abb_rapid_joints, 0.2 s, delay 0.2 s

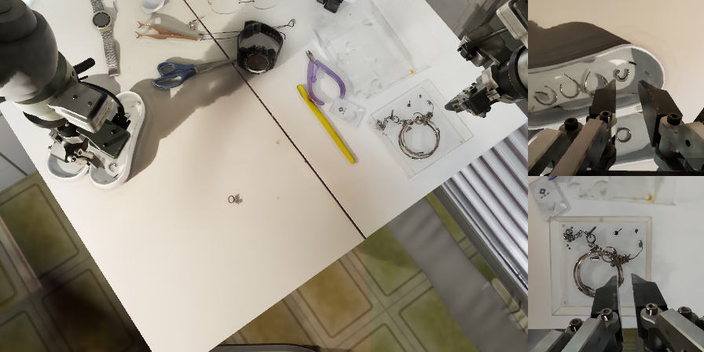R joints -98 -58 26 97 108 -21 -26, 492 -337 99, 18 15 -97, 64 -77 0, 13. L joints -45 -43 91 -101 -24 14 64, 421 187 46, -8 -14 -99, -89 46 1, 20. Camera 160 0 866, 27 -6 -96, -2 -100 6
T_ROB_R: MoveAbsJ [-98.0,-57.7,26.4,97.1,107.8,-20.8,-26.2], vmax, fine, tool0;
T_ROB_R: g_MoveTo 13.2;
T_ROB_L: MoveAbsJ [-44.8,-42.9,91.5,-101.0,-23.9,13.6,63.7], vmax, fine, tool0;
T_ROB_L: g_MoveTo 19.8;

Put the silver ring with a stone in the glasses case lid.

T_ROB_R: g_MoveTo 14.0;
T_ROB_L: MoveAbsJ [-43.8,-48.5,85.2,-105.4,-30.1,27.4,61.4], vmax, fine, tool0;
T_ROB_L: g_MoveTo 20.1;
